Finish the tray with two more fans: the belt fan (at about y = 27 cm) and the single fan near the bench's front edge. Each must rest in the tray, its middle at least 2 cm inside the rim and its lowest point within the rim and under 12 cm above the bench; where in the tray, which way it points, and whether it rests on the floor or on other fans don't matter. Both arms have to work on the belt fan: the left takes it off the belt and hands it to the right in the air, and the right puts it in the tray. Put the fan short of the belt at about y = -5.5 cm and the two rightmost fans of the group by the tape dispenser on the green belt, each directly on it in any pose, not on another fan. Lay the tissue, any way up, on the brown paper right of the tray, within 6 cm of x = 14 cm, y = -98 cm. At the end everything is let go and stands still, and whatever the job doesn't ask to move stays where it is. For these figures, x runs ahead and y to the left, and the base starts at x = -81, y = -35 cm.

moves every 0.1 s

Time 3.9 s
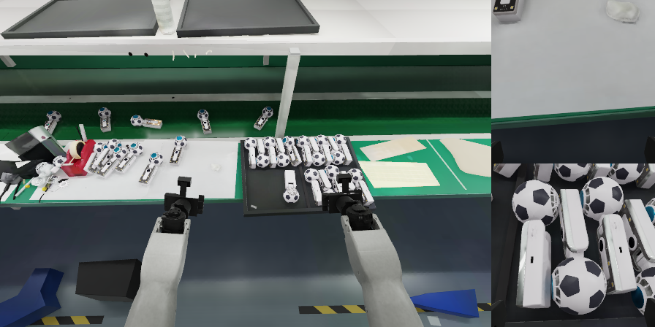C550 R586682361508562578599486501089e578652210 L445685359494562578599514497089e452652208 E500551

B505500498 E501499
R499502499 B509500499
R499503499 B514500500
R499502499 B517500500
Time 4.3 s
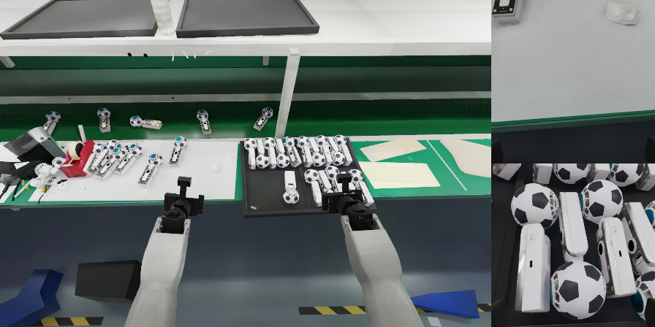C551 R585682362508562578599486501089e577652211 L443685361494562578599514497089e450652209 E500551

R499502499 B519500500
B519501500
B519501500
B519501500
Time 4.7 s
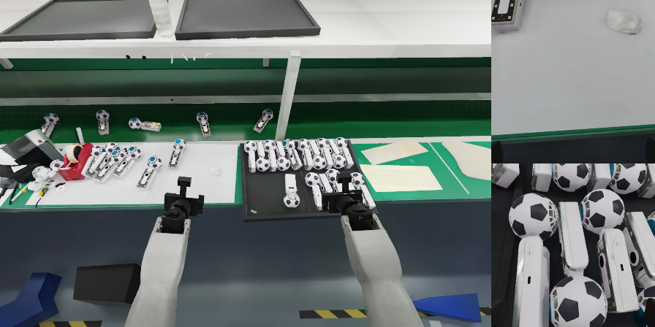C551 R587682361509562578599486500089e577653210 L445685361494562578599514496089e451652210 E500551

B519501500
B519501500
B519501500
B519501500
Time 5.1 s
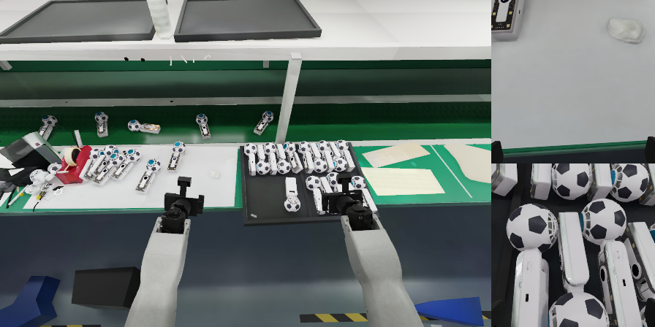C551 R587683360508562578599486500089e578652209 L445685360494562578599514497089e451652208 E500551

B519501500
B519501500
B519501500
B519501500
